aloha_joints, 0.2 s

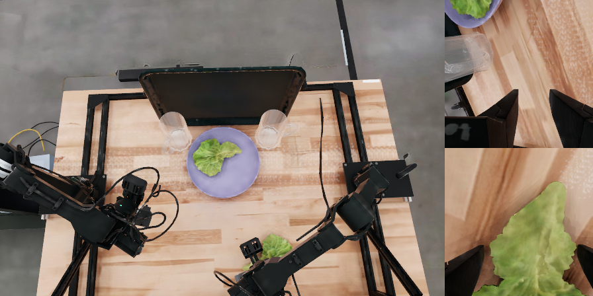R joints 35 135 107 -64 0 12, -250 -97 13, 2 -4 -100, 92 38 0, 75. L joints -35 77 51 -71 -36 -11, -20 257 131, 54 -24 -81, -72 37 -59, 25. Camera -163 6 1003, 30 0 -95, -5 -100 -1
[-0.604, 1.340, 0.889, -1.239, -0.624, -0.185, 0.31, 0.613, 2.358, 1.873, -1.116, -0.005, 0.205, 0.94]

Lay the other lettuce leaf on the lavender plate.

[-0.604, 1.340, 0.889, -1.239, -0.624, -0.185, 0.33, 0.613, 2.358, 1.872, -1.116, -0.005, 0.208, 0.86]
